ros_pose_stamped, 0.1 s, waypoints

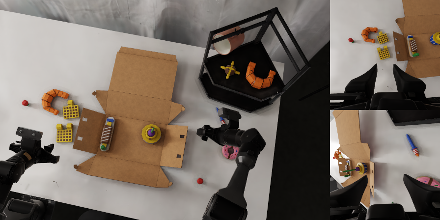R 397 -275 103, 16 52 -84, 12 -85 -51, 94. L 223 282 162, 50 -3 -86, -7 -100 0, 43. Camera 122 -165 1272, 27 6 -96, 21 -98 0
right_pose: {position: {x: 0.3971, y: -0.2754, z: 0.1033}, orientation: {x: -0.958, y: -0.038, z: -0.093, w: 0.268}}
right_gripper: {position: 0.0942}
left_pose: {position: {x: 0.2228, y: 0.2815, z: 0.1620}, orientation: {x: 0.965, y: -0.032, z: 0.261, w: 0.009}}
left_gripper: {position: 0.0434}

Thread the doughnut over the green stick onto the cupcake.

right_pose: {position: {x: 0.3970, y: -0.3092, z: 0.1094}, orientation: {x: -0.952, y: -0.172, z: -0.135, w: 0.214}}
right_gripper: {position: 0.0953}
left_pose: {position: {x: 0.2223, y: 0.2815, z: 0.1619}, orientation: {x: 0.965, y: -0.032, z: 0.261, w: 0.008}}
left_gripper: {position: 0.0427}
